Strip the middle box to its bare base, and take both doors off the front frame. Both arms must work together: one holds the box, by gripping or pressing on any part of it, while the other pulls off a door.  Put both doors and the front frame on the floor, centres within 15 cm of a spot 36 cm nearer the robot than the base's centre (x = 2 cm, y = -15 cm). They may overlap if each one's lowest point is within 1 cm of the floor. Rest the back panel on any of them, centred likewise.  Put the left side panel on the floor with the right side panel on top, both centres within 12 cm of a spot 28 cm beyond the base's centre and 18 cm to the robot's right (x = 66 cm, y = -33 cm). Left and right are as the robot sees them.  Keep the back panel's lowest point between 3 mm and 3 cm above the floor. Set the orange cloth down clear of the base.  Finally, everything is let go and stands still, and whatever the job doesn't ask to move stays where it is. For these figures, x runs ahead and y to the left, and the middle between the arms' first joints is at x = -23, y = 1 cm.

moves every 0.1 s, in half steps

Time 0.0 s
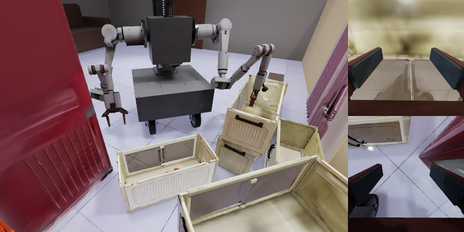C535 R419655444506597476403500476078e385642512 L620635474500600503446502416079e589621518

L490488475496508499500e499490489
L461460412486530497500e492468465
L420412337473554493500e488434435
L370366296466572489500e480402415
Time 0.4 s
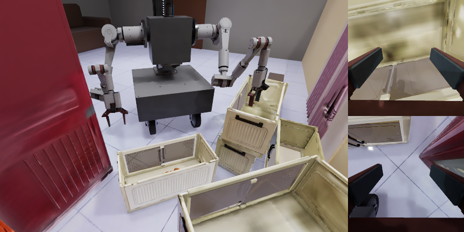C535 R419655444506597477403500476078e385642512 L612626455503600491430495429079e589614511

L331334296463580482500e476380409
L309324326464578479500e471372418
L318344373470568478500e471380437
L346376416478554482500e474398454
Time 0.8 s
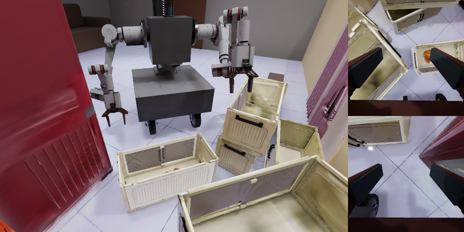C535 R419655444506597477403500476078e385642512 L574590417503593462402495480079e583588494

L405428459488530489500e484438475
L464478489497510495500e492478492
L494502499
L500508500
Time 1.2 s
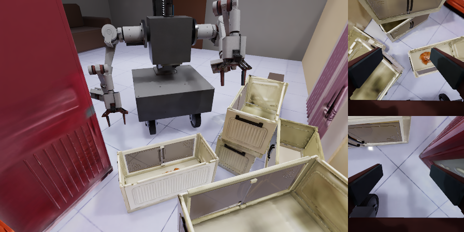C535 R419655444506597477403500476078e385642512 L562579412502590456400500494079e581579490

L500508502
L500506502
L500508502
L500506502
hold
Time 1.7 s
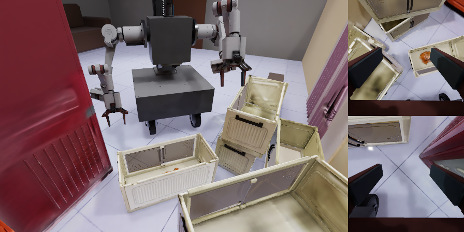C535 R419655444506597477403500476078e385642512 L562580412502590457400500494079e581579490

hold
hold
L489518493e500506502
L460566479505498503500e499520506
L425632471515494508500e495534511
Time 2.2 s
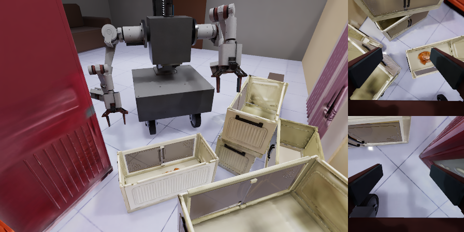C535 R419655444506597477403500476078e385642512 L556590408501591459400497492079e581582491

L401690477522488510500e492546516
L392730495526484513500e490556522
L399742518526482513500e492558525
L416730537526480511500e490552524
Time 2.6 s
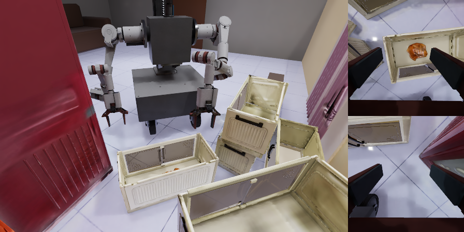C535 R419655444506597477403500476078e385642512 L534637408495597476403489478079e579592496

L442684541521482507500e491540520
L467614531514488503500e495526513
L488544514506496501500e499510506
L500508502
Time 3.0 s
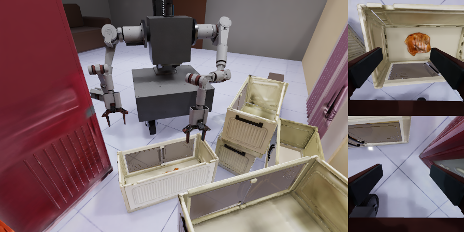C535 R419655444506597477403500476078e385642512 L528658413494599484405489470079e578597498

hold
hold
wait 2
R514500502e524506504
R547502510e579514514
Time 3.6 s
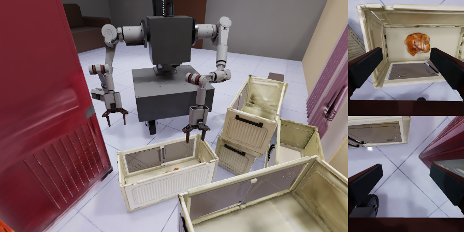C535 R421655444505597476403499476078e388642513 L528658413494598484405489471079e578597498

R574500519e620516524
R565498519e602510522
R534498511e547504512
R510500502
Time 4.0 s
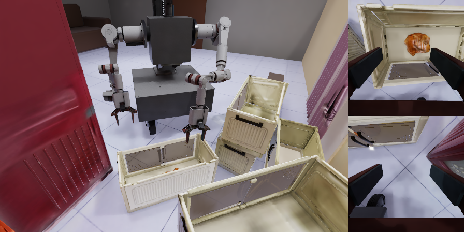C535 R431655447506597476403500476078e404644516 L528658413494598484405489471079e578597498

hold
hold
hold
R500500500497456512500 L500500500496544493460
R500500500495414521500 L500500500494590484460
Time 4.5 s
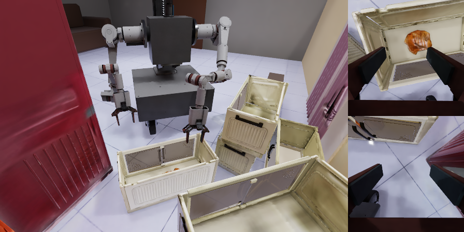C535 R431656448507597477412495453078e399644515 L527658413493598484400492495060e580597498

R492500498494404525500 L504498499492600482460
R492500498494404525500 L502496499494598484460
R494500499494404525500 L502500499494600482466
R494500499494404525500 L503498497492600482479
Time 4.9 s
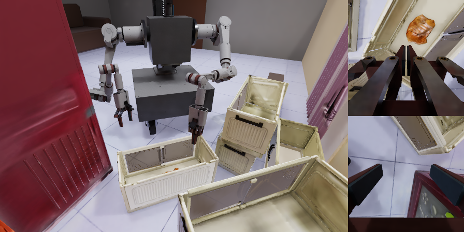C535 R431655448507597477470480407078e383640508 L527658413493598484426506567001e585592495

R495500497492402525500 L504498499492600483500
R495500497492404525500 L504500499494600484500e507496498
R494500499496448516500e454474472 L504500499497556489500e494504500
R495500497499490506500e483488485 L498500500500510498500
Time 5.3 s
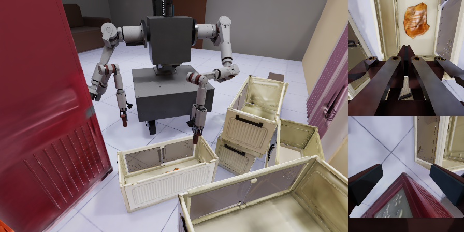C535 R430655448506597476523476406078e371635502 L528657413494598483472514595000e587589494

hold
hold
hold
hold
L499510498500498502500e500506502
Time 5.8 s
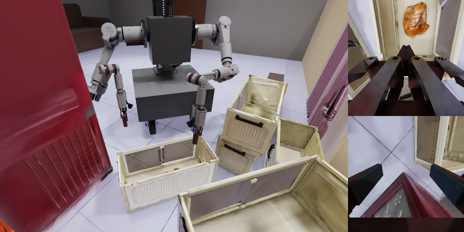C535 R431655448506597476523476406078e370634501 L528658413494598484472514595000e586590494

L493536488499498504500e490514506
L487572478498496508500e479522511
L482606475498494510500e469530515
L486632480499494510500e460536519
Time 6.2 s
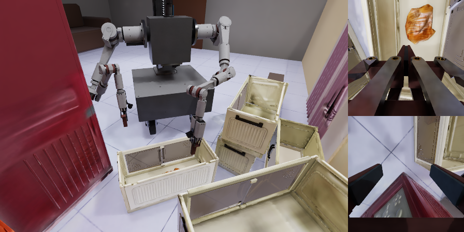C535 R431655448506597476524476406078e370634501 L525675407488597481468515594000e582595496

L490648491499494510500e455538524
L492658506498494508500e456538526
L496658524499496506500e456536526
L499646537e456532526
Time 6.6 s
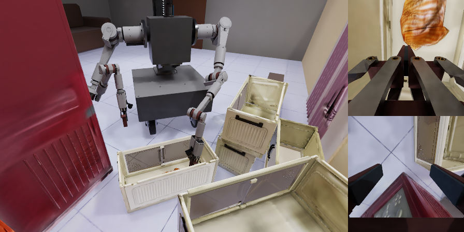C535 R431655448506597476524476406078e370634501 L524703407484596478465515592000e574602501

L499626543500500502500e459524523
L496594540e473520518
L499556529e481510510
L497520512e491502504
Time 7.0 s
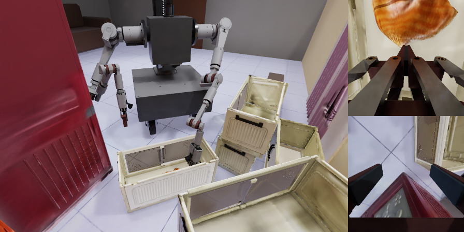C535 R431655448506597476524476406078e370634501 L524724415483596478464515592000e568606505

L498504501
hold
hold
hold
R504502499500496500500e502500499
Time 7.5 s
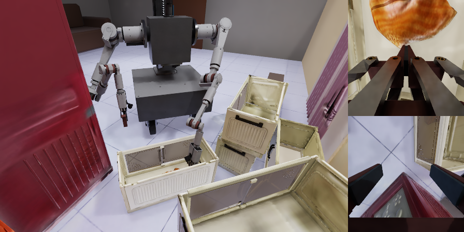C535 R431656448506597476524475406078e371634501 L524724415483596478464515592000e567606505

R516508496500488502500e505500497
R533518494499478504500e512502493
R550526492499466506500e517502490
R562534491496456509500e522502485
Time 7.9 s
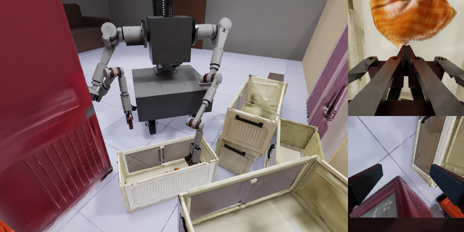C535 R438660446507597476544475413078e373635499 L524724415483596478464515592000e567606505

R571540489495448511500e525502484
R578546493495442513500e530502481
R582550494493440513500e532500481
R583554496492436515500e532500479
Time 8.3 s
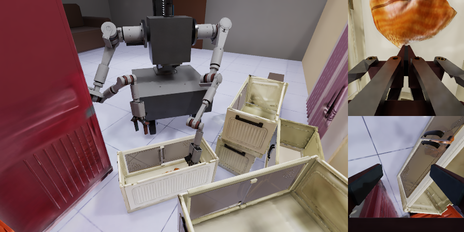C535 R455670444509596475579478443078e379635496 L524724415483596478464515592000e567606505

R581556498491434518500e535498478
R579556499489434518500e535498476
R572554500489438518500e530496479
R564552502489442518500e530496479
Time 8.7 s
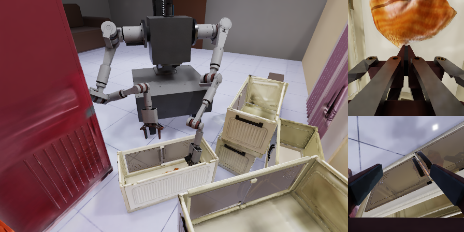C535 R471682443509595471598487488078e385634491 L524724415483596478464515592000e567606505

R557548502489446518500e528496480
R547542502490452516500e525496484
R537534501493462513500e518496486
R524526502496472509500e515496489
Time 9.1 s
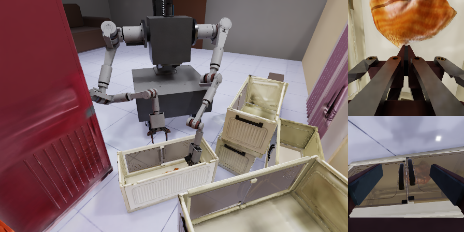C535 R480690443509594468598498522078e390633488 L524724415483596478464515592000e567606505

R515514500497484505500e508498494
R506504500498494501500e505500497
hold
hold
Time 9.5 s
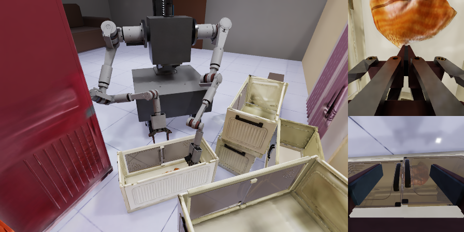C535 R481691443509594467596500526078e390633488 L524724415483596478464515592000e567606505

hold
hold
R500508498500500502460 L501502502
R501514496500500502460 L503506503
R503516495500500500462 L501508504
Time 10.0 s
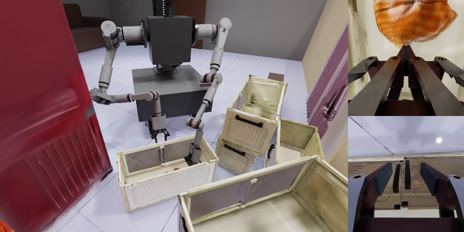C535 R482693442509594467596500526043e391633488 L524724414483596478465515592000e567606505

R504516493500500500481 L503508505
R503516495500500500495 L503508505
R503514495 L503508505
R501508496 L503504503
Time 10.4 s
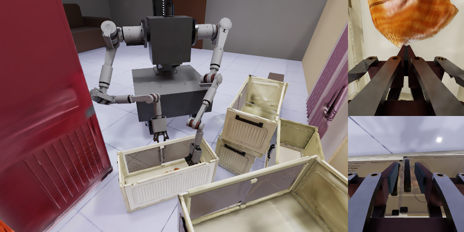C535 R482695441509594467596500526030e391633488 L524726415483596478464515592000e568607505

R501508496e505508512 L501504502
R501510496e505508514
R502510499 L501502502
R503508497 L501502502
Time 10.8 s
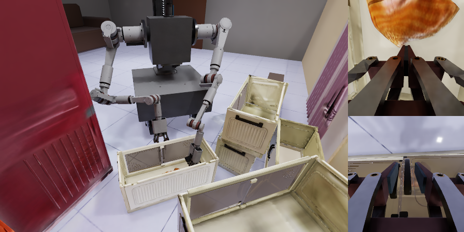C535 R483697440509594466596500526030e392634489 L525726415483596478465515592000e568607505

R503510497
R501508496 L501504502
R500506498
R502506499
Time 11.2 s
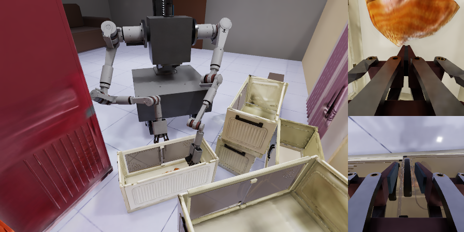C535 R483699439509594466596500526030e392634489 L525726415483596478465515592000e568607506

R502506499 L500502500
R500506498
R500506498 L501502502
R500504498
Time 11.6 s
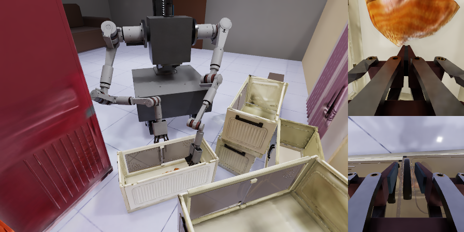C535 R483700438509594466596500526030e392634489 L525726415483596478465515592000e568607506

R500504498e504506509
Re503506511
R502504500 L500502500
R502504499 L502504500
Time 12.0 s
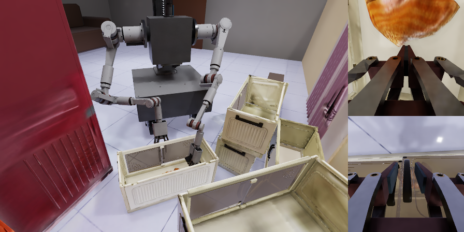C535 R483701438509594466596500527030e393635491 L525726415483596478465515592000e568607505

R502504499
R502504500
R500504498
R500504498 L501504502
